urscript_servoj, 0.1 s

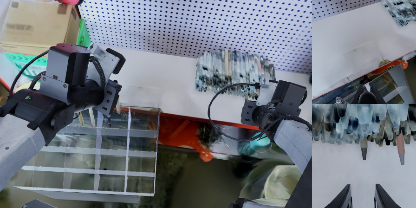R joints -21 82 35 -7 -8 -9, 324 -327 43, 60 -8 -80, -15 -99 -2, 25. L joints -21 68 53 -29 12 5, 310 76 189, 59 -44 -68, -54 -84 8, 8. Camera -2 1 701, 46 -4 -89, -1 -100 4
servoj([-0.3605, 1.4393, 0.6143, -0.1163, -0.1407, -0.1582]) # right
rq_move(189) # right
servoj([-0.3652, 1.1887, 0.9267, -0.5062, 0.2050, 0.0815]) # left
rq_move(235) # left

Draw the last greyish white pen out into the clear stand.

servoj([-0.3613, 1.4348, 0.6293, -0.0914, -0.1382, -0.1612]) # right
rq_move(188) # right
servoj([-0.3608, 1.1886, 0.9246, -0.5019, 0.2094, 0.0783]) # left
rq_move(255) # left
